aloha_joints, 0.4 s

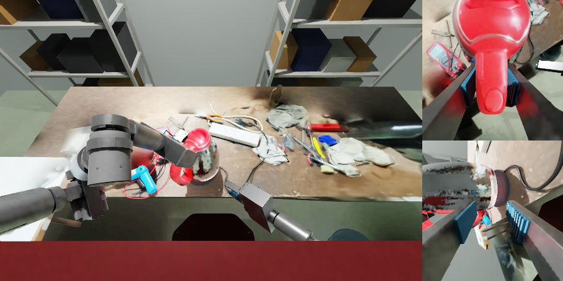R joints 86 -72 24 108 -30 -36 -50, 244 -64 132, 62 61 -49, -35 -35 -87, 41. L joints -122 -99 162 -124 -15 122 -51, 323 87 256, 34 -23 -91, -56 -83 1, 33. Torso joints 258. Base. Head 0 57. Camera 61 0 736, 54 1 -84, 0 -100 -1
[-2.131, -1.736, 2.822, -2.156, -0.254, 2.134, -0.885, 0.45, 1.500, -1.253, 0.418, 1.890, -0.532, -0.636, -0.874, 0.56, 0.258, 0.000, 0.000, 0.000, 0.000, 1.001]

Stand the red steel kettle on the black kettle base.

[-2.073, -1.720, 2.839, -2.144, -0.181, 2.094, -0.838, 0.00, 1.500, -1.253, 0.418, 1.890, -0.532, -0.636, -0.874, 0.57, 0.258, 0.000, 0.000, 0.001, 0.000, 1.000]
